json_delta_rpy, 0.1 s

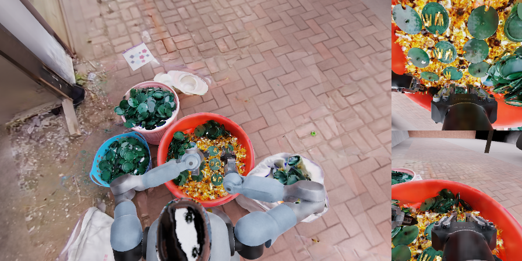R 485 -229 487, 84 -4 -54, -2 -100 3, 21. L 465 -100 478, 44 -29 -85, 19 95 -23, 30. Camera 43 -36 1774, 40 -1 -92, -5 -100 -1

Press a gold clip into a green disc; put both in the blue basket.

{"right": {"position": {"x": 6.5, "y": -3.8, "z": -5.3}, "rotation": {"roll": -0.1, "pitch": -0.1, "yaw": -0.1}, "grip": 0.00}, "left": {"grip": 0.28}}
